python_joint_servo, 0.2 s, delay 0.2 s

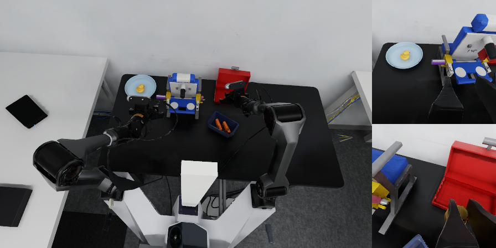R joints 10 117 -56 -19 -22 13, 478 -187 138, 77 26 -59, 31 -95 -1, 18. L joints -31 76 -25 -51 -21 28, 323 168 237, 83 -20 -53, -15 -98 12, 42. Camera -150 14 988, 46 1 -89, 5 -100 2
right.servo_j([0.175, 2.046, -0.971, -0.326, -0.376, 0.226])
right.gripper.move(0.018)
left.servo_j([-0.546, 1.329, -0.445, -0.887, -0.373, 0.489])
left.gripper.move(0.042)

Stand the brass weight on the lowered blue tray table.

right.servo_j([0.296, 1.934, -0.892, -0.483, -0.352, 0.349])
right.gripper.move(0.004)
left.gripper.move(0.043)
